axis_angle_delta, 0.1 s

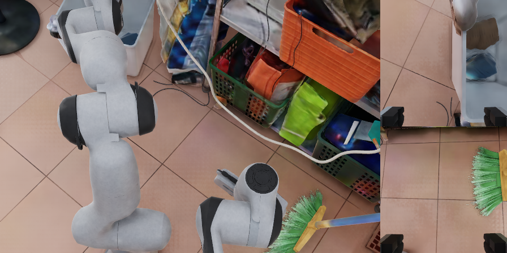R 268 42 331, 11 8 -99, 4 -100 -8, 78. L 460 732 312, 7 4 -100, 91 41 8, 78. Camera -110 -65 1457, 36 29 -88, 62 -78 0

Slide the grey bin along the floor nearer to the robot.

right position: 0.2 0.9 -0.1; rotation: 0.60 -0.80 -0.05 0.5; gripper: 7.8
left position: 1.1 1.0 -0.7; rotation: -0.97 -0.10 -0.24 0.3; gripper: 7.8
